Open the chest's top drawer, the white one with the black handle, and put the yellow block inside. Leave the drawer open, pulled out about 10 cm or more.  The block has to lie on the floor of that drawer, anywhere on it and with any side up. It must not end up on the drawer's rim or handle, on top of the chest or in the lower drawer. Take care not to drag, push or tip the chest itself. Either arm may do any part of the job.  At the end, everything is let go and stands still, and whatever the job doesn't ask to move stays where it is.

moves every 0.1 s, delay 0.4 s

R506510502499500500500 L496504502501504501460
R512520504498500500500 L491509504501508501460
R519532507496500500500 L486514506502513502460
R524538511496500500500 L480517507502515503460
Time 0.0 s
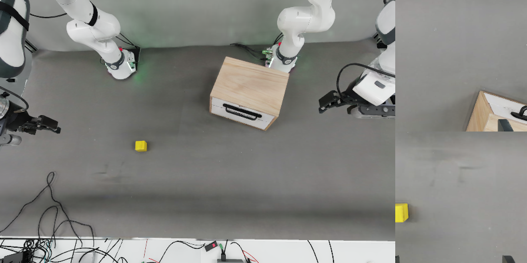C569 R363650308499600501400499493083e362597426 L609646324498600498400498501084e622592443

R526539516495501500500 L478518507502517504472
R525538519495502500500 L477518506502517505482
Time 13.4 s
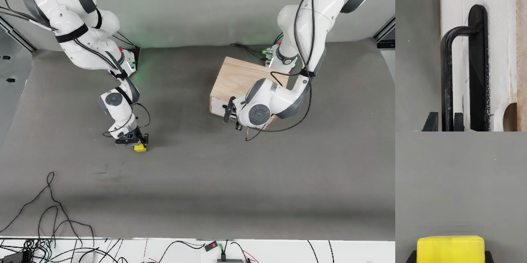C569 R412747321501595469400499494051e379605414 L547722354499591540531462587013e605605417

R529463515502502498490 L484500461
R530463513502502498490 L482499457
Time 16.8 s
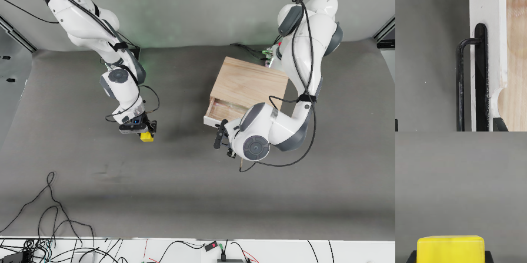C569 R430717327502595469400501497051e373596432 L534705320496593537532466588080e596630396

L504490491495500501500
L505493492496500501500
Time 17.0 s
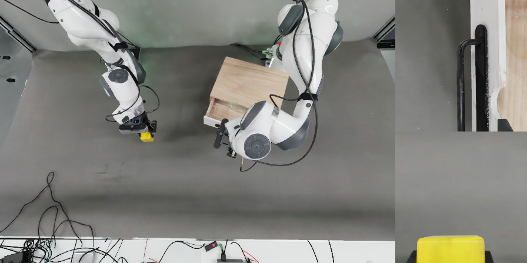C569 R430717327502595469400501497051e373596432 L534703319496593536532467589083e596629397

L505495493496500501500
L505497494497500501500
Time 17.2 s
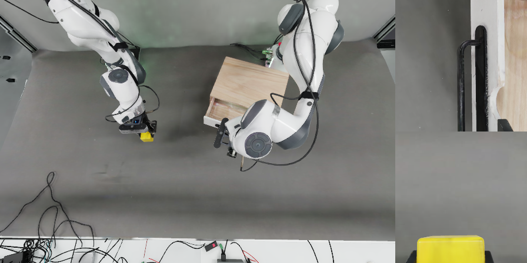C569 R430717327502595469400501497051e373596432 L534702319495593535532468589083e596628397

L505497494497500500500
L506497495
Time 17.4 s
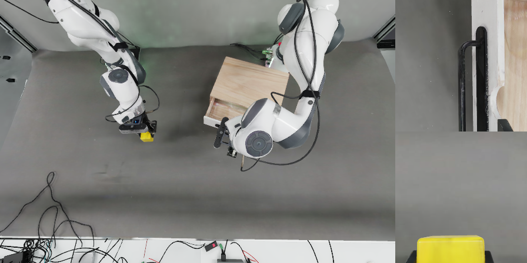C569 R430717327502595469400501497051e373596432 L534701318495594534532469590083e596628397

L506497495
L506497495
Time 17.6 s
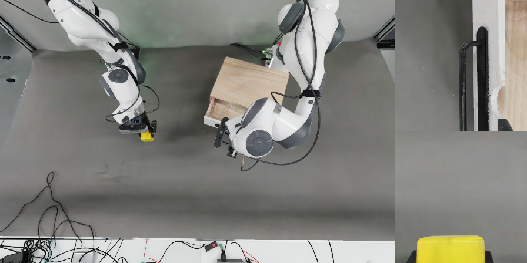C569 R430717327502595469400501497051e373596432 L534700318495594534532469590083e596628397

L506497495
L506497495
L505497496
L504498498
L502499501
L501501502
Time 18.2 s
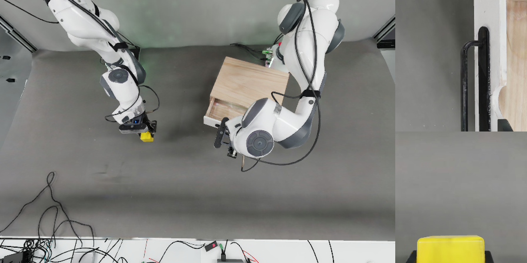C569 R430718327502595469400501497051e373596432 L534700317494594533531470590083e596628397

L501502503
L501502503
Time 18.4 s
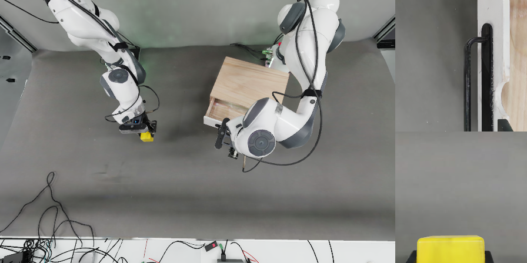C569 R430718327502595469400501497051e373596432 L535700316494595532531471591083e597627397

L501502503
L501501503
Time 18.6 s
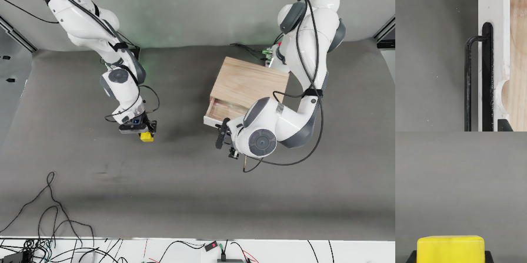C569 R430718327502595469400501497051e373596432 L535699316494595532531471591083e597627398

L501501503
L501500502
L502500502
L502500501
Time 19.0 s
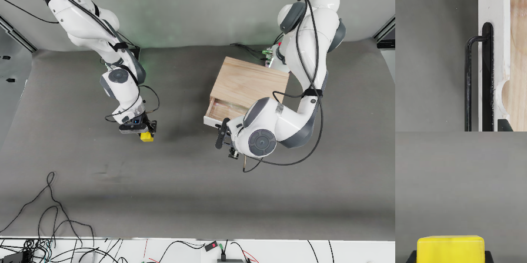C569 R430718327502595469400501497051e373596432 L535700316494595532531471591083e597627398

L501501502
L501501502
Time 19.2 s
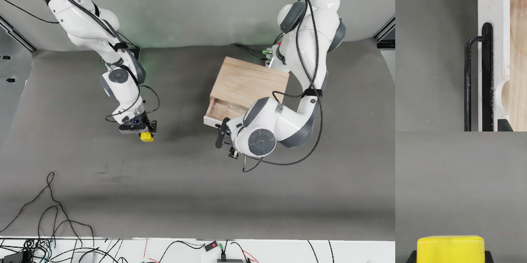C569 R430718327502595469400501497051e373596432 L535700316495595532531471591083e597627398

L501501502
R512496502 L512497506
R524492505500501499490 L523492510
R537488508 L535487515
R546484510500503499490 L543483520
R549483511501504499490 L547481523
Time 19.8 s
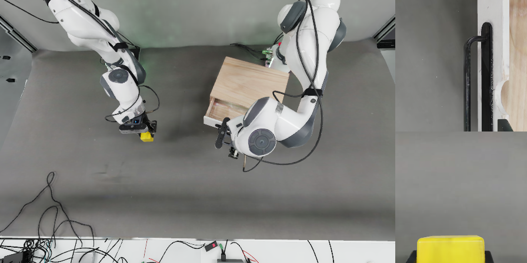C569 R430718327502595469400501497051e374596432 L535700316495595532531471591083e597626398

R536487507501504501490 L534486521
R534487505501504501490 L532487522
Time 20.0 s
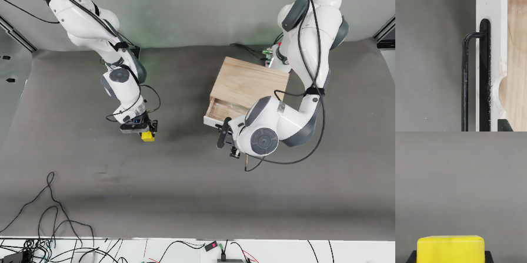C569 R432717328503595469400502496051e374596432 L537699317495595531530471591083e599624399

R535487505501504501490 L531488523501501503500
R540486506501504501490 L534488523501501504500
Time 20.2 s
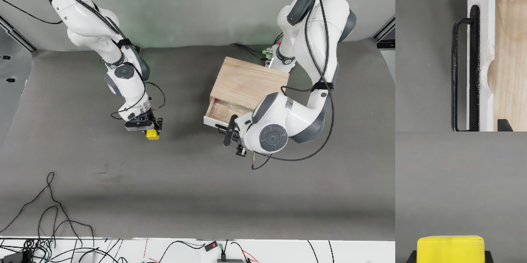C569 R439715330505595468400504497051e375596432 L544696318496595531530472591083e602619402

R534488505501504502490 L528490519501501504500
R536487505500504502490 L530487519501500504500
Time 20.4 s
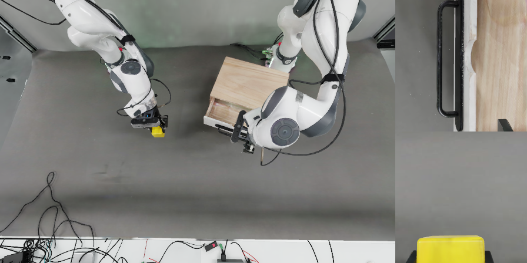C569 R446713332505595468400505497051e376596433 L551694321497595531530472591083e605614406

R538487505500504502490 L531486520501500504500
R542485505500504502490 L533484521501500505500
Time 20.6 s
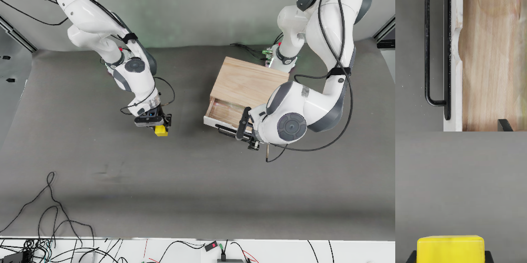C569 R450711333506595468400506499051e377596433 L555692323498595531530471591083e608610409

R533487503500503502490 L526487517501500505500
R535486503499504503490 L528485518501500505500
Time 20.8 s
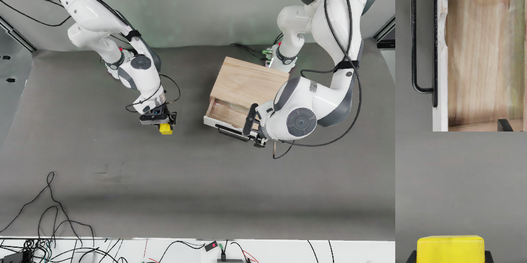C569 R456709334506595469400506500051e379596433 L561691326498595531530471591083e610607413

R536486503499504503490 L530485518501500505500
R541484504499504502490 L534483520501500505500
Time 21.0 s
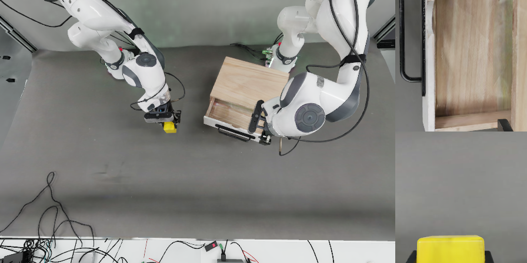C569 R462708336507595469400507501051e380597432 L566689328498595531530471591083e612604416

R533486502499504503490 L527485517501500505500
R534486502499504503490 L526485517501500505500
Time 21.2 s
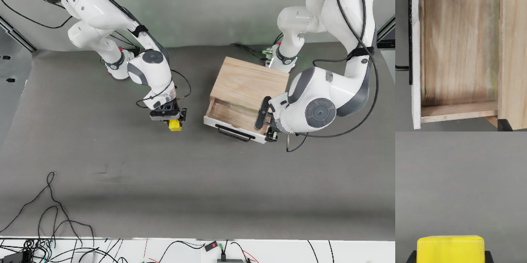C569 R467706338507595469400508501051e382597432 L571687331498595531530471591083e614601420

R536485502498504503490 L525484518501500505500
R541484503498504502490 L527484519501500505500
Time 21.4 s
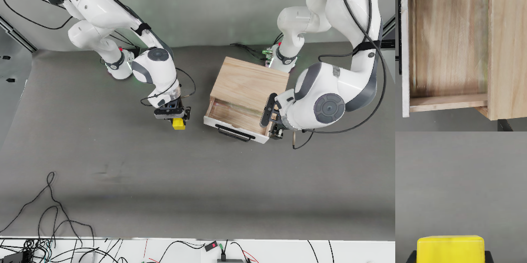C569 R473704339507595470400508502051e384598431 L576685333498595531530471591083e615599423

R533486501498504503490 L521486516501500505500
R535487501498504503490 L517486515502500505500
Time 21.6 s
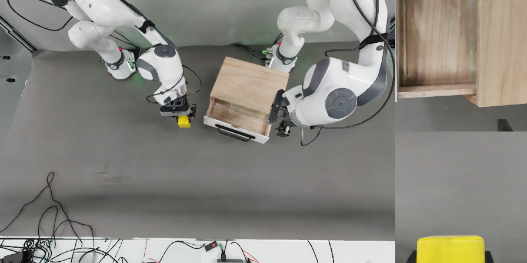C569 R478702341507595470400509503051e386599431 L582683335498595531530471591083e617598427

R537487500498504503490 L513487514502501505500
R542486501498505502490 L512488513502501505500
